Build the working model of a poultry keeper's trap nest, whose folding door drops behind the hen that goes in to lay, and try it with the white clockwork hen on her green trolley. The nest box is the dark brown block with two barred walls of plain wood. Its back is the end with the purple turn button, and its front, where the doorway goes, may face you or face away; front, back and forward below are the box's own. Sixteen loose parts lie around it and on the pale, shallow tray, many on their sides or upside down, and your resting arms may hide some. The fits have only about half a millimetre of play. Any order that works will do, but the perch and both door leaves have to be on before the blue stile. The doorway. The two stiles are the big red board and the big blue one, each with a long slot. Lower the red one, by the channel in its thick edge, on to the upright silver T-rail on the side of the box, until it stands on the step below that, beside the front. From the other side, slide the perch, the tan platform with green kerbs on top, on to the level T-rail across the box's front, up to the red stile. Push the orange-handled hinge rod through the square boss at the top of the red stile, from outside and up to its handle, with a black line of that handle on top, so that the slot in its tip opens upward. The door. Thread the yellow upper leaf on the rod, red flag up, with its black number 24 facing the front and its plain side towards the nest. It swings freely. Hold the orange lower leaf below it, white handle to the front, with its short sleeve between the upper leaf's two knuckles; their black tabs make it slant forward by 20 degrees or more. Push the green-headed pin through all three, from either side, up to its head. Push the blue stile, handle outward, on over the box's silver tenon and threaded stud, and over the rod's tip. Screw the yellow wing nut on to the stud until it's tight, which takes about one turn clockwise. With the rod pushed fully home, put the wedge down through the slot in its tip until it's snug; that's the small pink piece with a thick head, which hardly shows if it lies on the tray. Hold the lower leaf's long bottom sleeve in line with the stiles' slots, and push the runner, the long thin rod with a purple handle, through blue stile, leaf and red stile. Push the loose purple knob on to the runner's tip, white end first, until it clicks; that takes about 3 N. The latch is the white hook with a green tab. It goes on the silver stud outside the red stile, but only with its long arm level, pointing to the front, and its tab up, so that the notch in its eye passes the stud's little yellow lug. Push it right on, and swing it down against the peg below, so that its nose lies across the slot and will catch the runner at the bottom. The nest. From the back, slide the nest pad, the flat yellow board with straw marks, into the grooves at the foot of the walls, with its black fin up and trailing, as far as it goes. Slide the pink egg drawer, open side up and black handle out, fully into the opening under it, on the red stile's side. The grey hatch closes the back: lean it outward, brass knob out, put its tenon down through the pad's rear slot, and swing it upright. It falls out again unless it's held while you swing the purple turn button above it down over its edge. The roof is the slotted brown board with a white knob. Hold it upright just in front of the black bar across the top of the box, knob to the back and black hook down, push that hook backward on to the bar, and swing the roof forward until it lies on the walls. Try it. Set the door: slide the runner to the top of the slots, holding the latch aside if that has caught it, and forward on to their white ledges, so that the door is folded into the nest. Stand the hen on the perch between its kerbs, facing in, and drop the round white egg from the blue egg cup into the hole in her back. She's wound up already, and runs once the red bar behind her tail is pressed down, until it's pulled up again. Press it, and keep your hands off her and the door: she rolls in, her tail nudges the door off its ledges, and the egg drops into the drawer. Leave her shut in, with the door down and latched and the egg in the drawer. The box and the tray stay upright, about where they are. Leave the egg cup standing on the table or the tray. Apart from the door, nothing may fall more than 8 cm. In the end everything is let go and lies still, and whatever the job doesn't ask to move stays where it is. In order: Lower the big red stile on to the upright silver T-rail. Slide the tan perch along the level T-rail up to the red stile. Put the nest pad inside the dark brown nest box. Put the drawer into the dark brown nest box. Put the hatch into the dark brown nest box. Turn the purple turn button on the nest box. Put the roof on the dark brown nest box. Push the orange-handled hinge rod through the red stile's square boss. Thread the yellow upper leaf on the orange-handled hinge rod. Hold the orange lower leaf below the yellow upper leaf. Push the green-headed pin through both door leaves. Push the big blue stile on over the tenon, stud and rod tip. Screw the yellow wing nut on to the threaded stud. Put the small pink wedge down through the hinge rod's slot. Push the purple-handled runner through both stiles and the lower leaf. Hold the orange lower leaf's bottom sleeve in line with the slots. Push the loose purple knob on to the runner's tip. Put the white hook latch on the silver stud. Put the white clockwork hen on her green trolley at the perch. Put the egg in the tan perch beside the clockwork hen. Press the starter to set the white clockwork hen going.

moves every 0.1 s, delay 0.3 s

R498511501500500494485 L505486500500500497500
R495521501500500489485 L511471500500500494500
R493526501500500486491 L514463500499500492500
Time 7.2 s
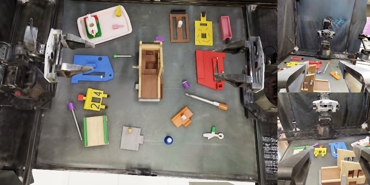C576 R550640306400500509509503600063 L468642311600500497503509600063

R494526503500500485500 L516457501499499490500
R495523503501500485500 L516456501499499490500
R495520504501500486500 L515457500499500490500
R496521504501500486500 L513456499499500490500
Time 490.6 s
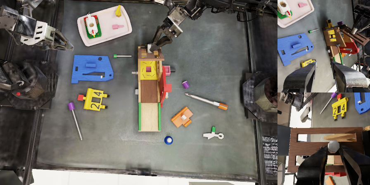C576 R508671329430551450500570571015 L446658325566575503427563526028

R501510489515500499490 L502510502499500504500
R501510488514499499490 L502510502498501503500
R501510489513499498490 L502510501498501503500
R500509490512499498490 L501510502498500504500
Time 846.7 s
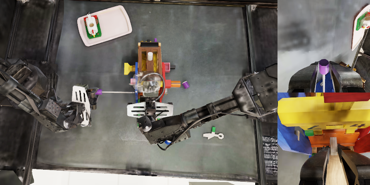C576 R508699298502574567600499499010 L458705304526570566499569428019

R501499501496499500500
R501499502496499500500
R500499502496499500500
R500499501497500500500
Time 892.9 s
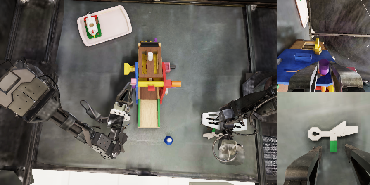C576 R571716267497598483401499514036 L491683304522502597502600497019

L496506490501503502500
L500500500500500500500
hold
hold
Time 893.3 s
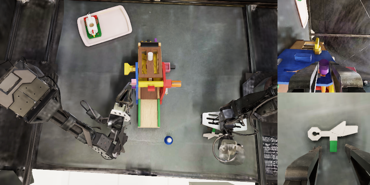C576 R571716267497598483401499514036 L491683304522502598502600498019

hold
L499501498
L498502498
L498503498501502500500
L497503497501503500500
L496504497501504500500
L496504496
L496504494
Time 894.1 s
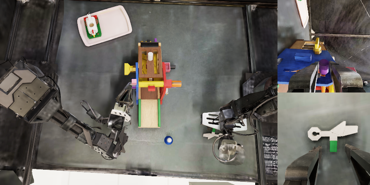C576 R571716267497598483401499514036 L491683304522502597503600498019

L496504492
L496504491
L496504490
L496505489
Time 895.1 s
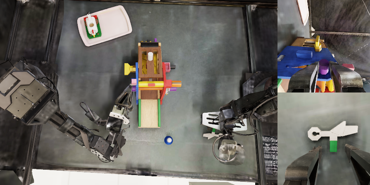C576 R571716267497598483401499514036 L491683301526502597504600497019

L497505498
L497504498
L497504498
L497504498
L497504498
L497503499
L497502499
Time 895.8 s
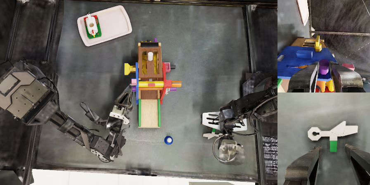C576 R571716267497598483401499514036 L491683301525502597504600497019

L498501499
L498501499
L498502499
L498501499
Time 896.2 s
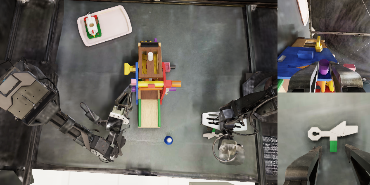C576 R571716267497598483401499514036 L491683301525501597504600498019

L498502499
L499501499
hold
L499501499
L499501499
hold
L499501499
hold
R500499499499501500464 L499501499500500501514
R500500500499500500464 L499502499500500501510
R500500500499500500478
R500500500500500500491 L501499505
R500500501500501500491 L501499507
R500500501500500500491 L501499507
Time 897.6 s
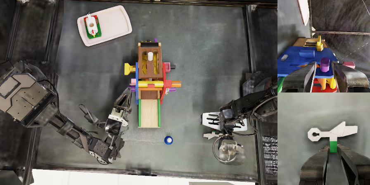C576 R571716267497598482401499514010 L491684299527501596503600498030

R500490501 L497498496
R499480501501500501491 L492498486
R495477503504496503491 L487491481
R490480504506493506491 L484484482
R487486503507490508491 L484472492
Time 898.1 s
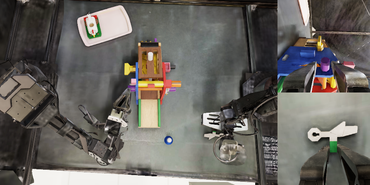C576 R572714268498598482401500514010 L489684297526501597502600498030

R486491502508489509491 L485460500499498498500
R486493501507490508491 L486458506499498498500
R484493500507489509491 L484459510
R483493499507489509491 L483459512
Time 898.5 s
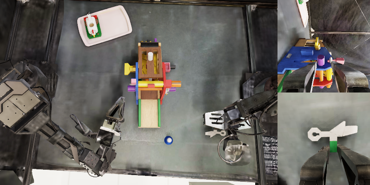C576 R570710270493599490400494503010 L484678290527501596502600499030

R483492498507489509491 L482457512
R480491497508487511491 L482459517498497497533
R478490495508486512491 L481461522496495495533
R482491495505490509491 L488474519497496496520
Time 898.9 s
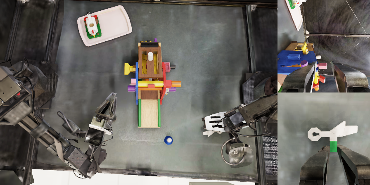C576 R566708270486599498402485489010 L478665291527501596502600499030

R482490493505489510491 L493486522494493493500
R479488492507487512491 L497494527492490490500
R477485487508484514491 L499497532489487486500
R476483485507483514491 L500499536489485484500
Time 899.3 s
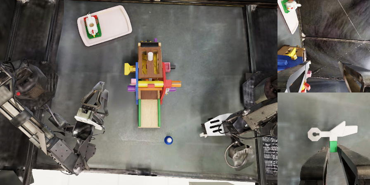C576 R562706270475597503406477474010 L472656295525503597507600495062

R476482483507483514491 L500501535489485484500
R477481481506483514491 L499501533489485484500
R477480477506482515491 L499501532490485484500
R478479475505482515491 L498500531490484483500
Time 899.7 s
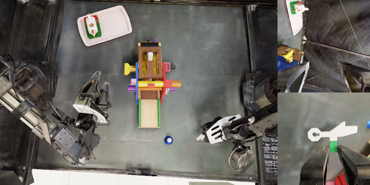C576 R556702266460592506417467454010 L471656303513511599527595485062

R480478472505482515491 L498500531490484482500
R482478471505482514491 L497500530491484482500
R484476468504482514491 L497500528491484482500
R486476467504481514491 L496500528492483482500
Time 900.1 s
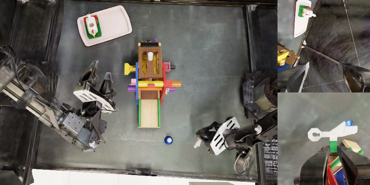C576 R550697259445584502435459436010 L470658312500520598547586482062

R488475465503481514491 L496499527492483482500
R490475464503481514491 L495499527493483482500
R492474462503481514491 L495499526493483481500
R495473460502481514491 L494499525494482481500
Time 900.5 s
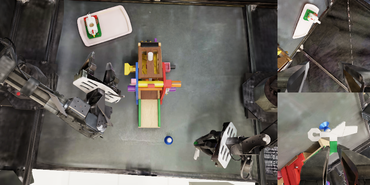C576 R547691249434575493457455421010 L468659319488529595566574486062

R498474459502481514491 L494499524495482481500
R500473458502481514491 L494499524495482482500
R503473457502480514491 L494499523495482482500
R506473456502480514491 L493499522495482482500
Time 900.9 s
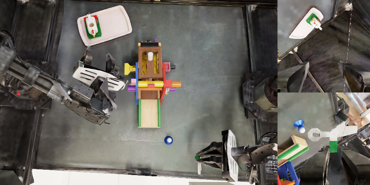C576 R546684238426565480483454413010 L466660326478537590581558496062

R509475457502481513491 L493499522496481482500
R511475457502481513491 L493499521497481482500
R508481470500487509491 L495498516498486487500
R510481471500487509491 L495498515498486487500
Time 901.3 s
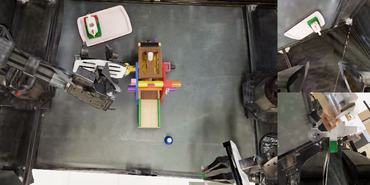C576 R549677225424554465510456411010 L463662331469546583590542510062

R512479467501485510491 L495498516498485485500
R511481472500487508491 L496497515499487488500
R506484479501490508491 L495497516499486487500
R503485485502491509491 L494498516499483484500
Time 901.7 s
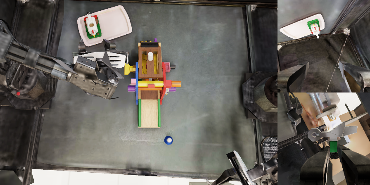C576 R554672215426547453530460413010 L461663334464551578593529524062

R492490501503497509491 L493498517499482483500
R482497516503502508491 L493498517499481484500
R480500521503505507491 L495498514499485488500
R478504528504507506491 L496498512499487489500
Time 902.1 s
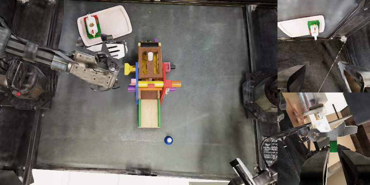C576 R555669211427542446542465416010 L458663338460557572591516538062

R479506531505507505491 L495498512500486488500
R476507536505508505491 L495497512500485487500
R483504525503506504491 L497497511500489491500
R485503526503506504491 L497497511500489491500
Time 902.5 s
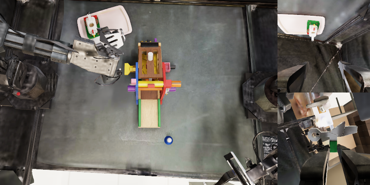C576 R549671219421539453538471412010 L456664340456562566586506551062

R485504530504506504491 L496497511501487489500
R482505535504507505491 L495497512501486488500
R486503527503506504491 L497496511500489491500
R489502522503505504491 L498496510500490492500
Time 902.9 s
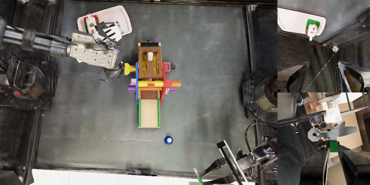C576 R543673228416538461532476408010 L455664342454565561580499560062

R492503520503504503491 L498496509501491492500
R492503521503504503491 L497497509501491492500
R493502518502503502491 L498497508500492493500
R494502514502503502491 L498497508500492494500
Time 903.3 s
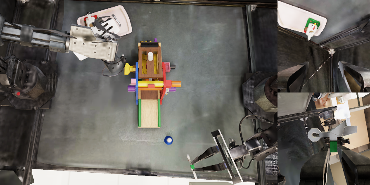C576 R538674237413536467527480406010 L454664343453568557574494567062

R495500511502502502491 L498497508501493494500
R495499510501502502491 L499496508501493494500
R496500510 L499497507501494495500
R496501510501502502491 L499496508501494495500
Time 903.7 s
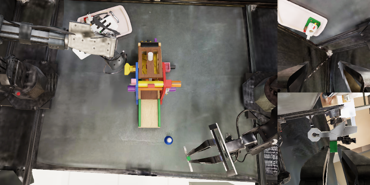C576 R536675242411535471524483405010 L453665344453569555570491571062

R496500509502502502491 L499497508500494495500
R497500507 L499496507500495495500
R497499504 L499496507500495496500
R498500503 L500496506501496496500
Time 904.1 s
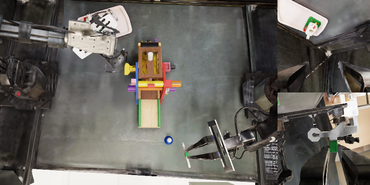C576 R535675245410534473522483404010 L453665344453570554568490573062

R498500503 L500496506501496496500
R499500503 L500496506501496496500
R498500502 L500496506501496497500
R498500502 L500496507501496497500
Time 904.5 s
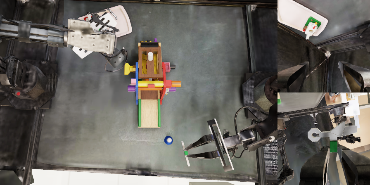C576 R535675245410534474522484404010 L453665344453570553567489573062

R498500502 L500496506501496497500
R498500502 L500496506501496497500
R498499502 L500496506501496496500
R499500502 L500497506500497496500
L500497506500497497500
L500497507501497497500
L500497506501496497500
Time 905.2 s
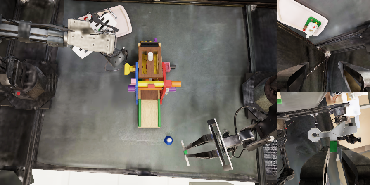C576 R535676246410534474522484404010 L453665344453570553567489574062

L500497506501497497500
L500497507501496497500
L500497506501497497500
L500496506501497497500
L500497506500497497500
L499496507501496497500
L500497506501497497500
L500497506501497497500
L500496506501497497500
L500497507501496497500
L499496507501496497500
R497502514501502501491 L498497508501492494500
R494505529503505502491 L496497510501488492500
R491506541504507504491 L495497512501485490500
R494503527503505503491 L496497511501488491500
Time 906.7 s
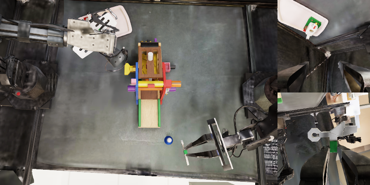C576 R535676247409534475522486403010 L453665344453571553566488574062

R497504527503504503491 L498496510501488491500
R499506531503505503491 L497496510502486490500
R498507541504507503491 L496496511502484489500
R498505528503505502491 L497497509501489491500
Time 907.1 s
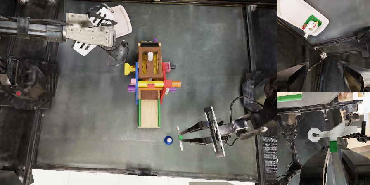C576 R532677258407531482516490402010 L451665346452574548556483581062

R501506527503504502491 L497497509501488491500
R504507531503504502491 L497497509502487491500
R505509540504505502491 L495497511502484490500
R507510542504505502491 L495496512502482489500
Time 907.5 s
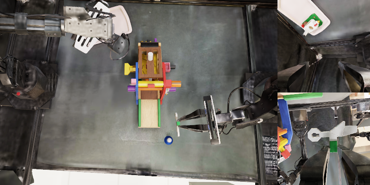C576 R531679269405528489509494401010 L450665347453577543544478587062

R508511540504505502491 L495496512503480487500
R506509529503504501491 L496496511502484489500
R497508519 L496496510502483489500
R488509512 L495496510503480488500
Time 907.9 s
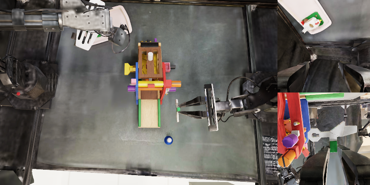C576 R532682284403526497502498400010 L448665349453580537526473593062

R490506508 L495496512503477487500
R492500503 L495496512503477487500
R495497499 L495495512503476487500
R496497498 L496495512504476487500
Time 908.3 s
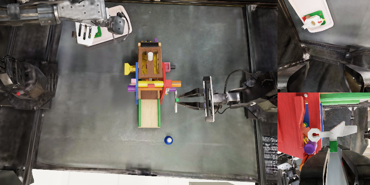C576 R531686290404527500500500400010 L447665350455584530505469595062

R496496499 L496495511504476487500
R496496499 L496495512503476487500
R497496499 L496494512503476487500
R497497499 L496494512504476488500
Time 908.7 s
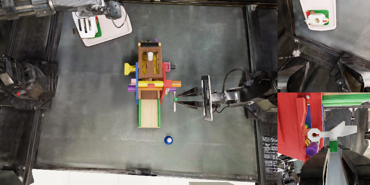C576 R530686290404527499501500400010 L445665352458588522477466591062

R496497499 L497494511504476488500
R496496499 L498494512503476489500
R496496499 L497493512503476489500
R497497499 L497493513503475489500
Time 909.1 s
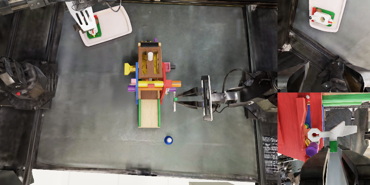C576 R530686290404527499501500400010 L444665354464592515451467581062

R497497499 L497493512503475489500
R497497499 L497493512503475489500
R496496499 L497492512503476489500
R497496498 L498491513504476489500
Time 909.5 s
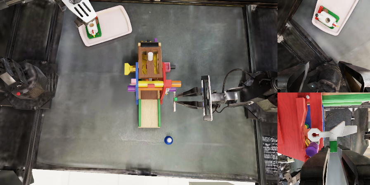C576 R530686290404527499501500400010 L443664356470595508429472565062

R497497498 L498492513503475490500
R497497499 L498492513503475490500
R497497499 L498491513503475490500
R497497499 L498491514503475491500
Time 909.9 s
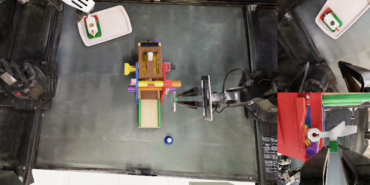C576 R530686290404527499501500400010 L442662358477597504413478543062

R497497499 L498490514503475491500
R496496499 L498490514502475490500
R497497499 L498490514502475490500
R497497499 L498490515502475490500
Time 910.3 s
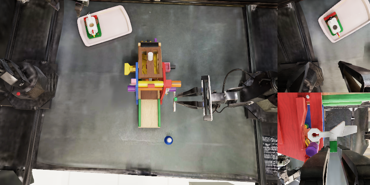C576 R530686290404527499501500400010 L441661360485599501403485518062

R497497499 L500494517502477491500
R497497499 L502499518502479492500
R497496499 L507512521502484494500
R497497499 L510525523502489496500
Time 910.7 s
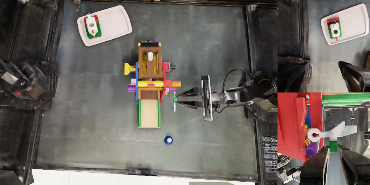C576 R530686290404527499501500400010 L441659363494600499400494492062

R496496499 L509529520501493498500
R497497499 L508532518500495499500
R497496499 L508536518500495500500
R497497499 L508540518500495500500
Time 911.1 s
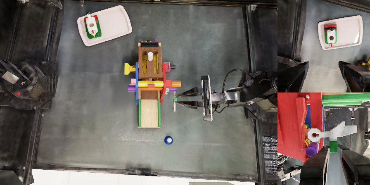C576 R530686290404527499501500400010 L444665368499600501402499482062

R497497499 L504528515500496500500
R497496499 L502528514500496500500
R497497499 L502531514500496500500
R496496499 L501533514501496499500
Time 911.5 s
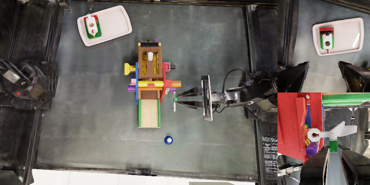C576 R530686290404527499501500400010 L448676372499600501402499481062

R497497499 L500527513501496499500
R496496499 L498522511501496500500
R497497499 L497519510500496500500
R497497499 L497517508500496500500
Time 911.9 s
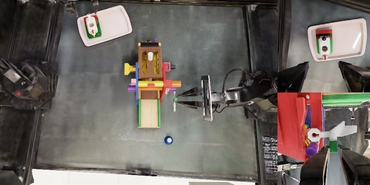C576 R530686290404527499501500400010 L450686374500600501402500481062

R497497499 L496514508500496500500
R497497499 L496512508500496500500
R497496498 L495511508500496500500
R497497499 L495510508501496499500
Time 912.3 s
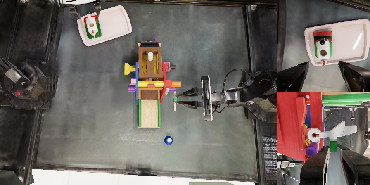C576 R530686290404527499501500400010 L451692375499600500402499481062

R497497499 L495510508501496499500
R497497499 L496508508501496500500
R497497499 L496505508500496500500
R497497499 L495503507500496500500
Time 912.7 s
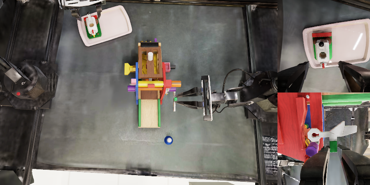C576 R530686290404527499501500400010 L451695375499600501402500481062

R497497499 L495501507500496499500
R496496499 L495501506500496499500
R497497499 L495501507501496500500
R497496499 L495500507501497499500
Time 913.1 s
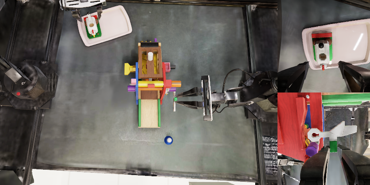C576 R530686290404527499501500400010 L451696375499600500402499481062

R497496499 L495500507500496499500
R497497499 L495500507500496499500
R497497498 L495500507501496500500
R497497499 L495500507501497500500
R497497499 L496500506500497499500
R496496499 L496500506500497499500
